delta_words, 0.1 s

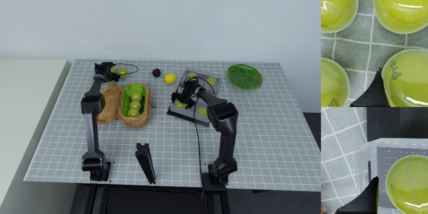R 116 883 555, -15 98 11, 91 18 -36, 78. L -350 912 773, -2 92 39, 100 0 6, 61. Camera 934, -1 86 52, 100 1 0

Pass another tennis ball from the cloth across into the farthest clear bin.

R right 1 up 31 away 1 tipaway 1 tipleft 1 open 1 L up 1 close 31
